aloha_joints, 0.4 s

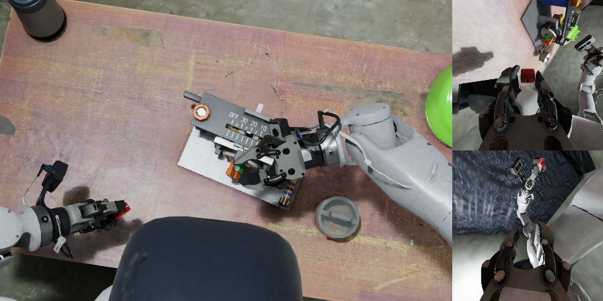R joints -17 -43 -5 -87 94 39 60, 302 -23 297, -39 92 -10, -82 -39 -42, 32. L joints 11 3 42 -125 -46 -8 -10, 204 212 168, 33 -69 -64, 44 -49 75, 29. Camera 181 -15 1303, 15 2 -99, 15 -99 0
[0.197, 0.060, 0.730, -2.189, -0.802, -0.145, -0.173, 0.24, -0.293, -0.749, -0.096, -1.521, 1.646, 0.675, 1.051, 0.27]

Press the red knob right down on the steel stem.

[0.188, -0.029, 0.730, -2.179, -0.725, -0.291, -0.127, 0.00, -0.294, -0.750, -0.096, -1.523, 1.647, 0.675, 1.050, 0.27]
